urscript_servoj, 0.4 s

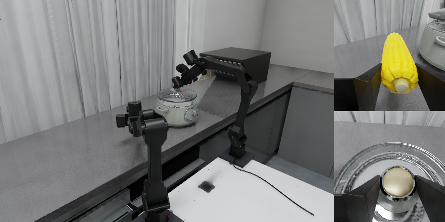R joints 5 82 89 -48 0 0, 400 -268 220, 75 6 -66, 8 -100 0, 42. L joints -29 88 48 27 11 3, 396 48 128, 75 -62 -22, -64 -77 0, 39. Camera -465 751 638, 62 -67 -40, -73 -68 0
servoj([0.0788, 1.4385, 1.5459, -0.8333, 0.0013, 0.0086]) # right
rq_move(132) # right
servoj([-0.5000, 1.5434, 0.8355, 0.4768, 0.1878, 0.0440]) # left
rq_move(139) # left

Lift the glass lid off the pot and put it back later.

servoj([-0.0599, 1.4746, 1.5810, -0.8318, -0.0062, 0.0031]) # right
rq_move(255) # right
rq_move(255) # left
